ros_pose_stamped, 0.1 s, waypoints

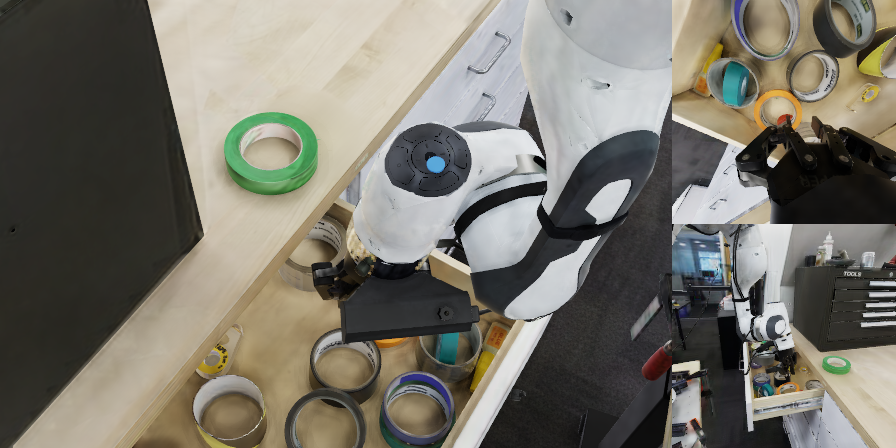R 510 18 -65, 20 -11 -97, 86 50 12, 37. Camera 369 470 756, 20 -54 -82, -93 -36 0
pose: {position: {x: 0.5096, y: 0.0180, z: -0.0652}, orientation: {x: 0.501, y: 0.858, z: 0.003, w: 0.114}}
gripper: {position: 0.0368}

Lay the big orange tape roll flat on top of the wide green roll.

pose: {position: {x: 0.5124, y: 0.0155, z: -0.0679}, orientation: {x: 0.502, y: 0.857, z: 0.002, w: 0.118}}
gripper: {position: 0.0375}
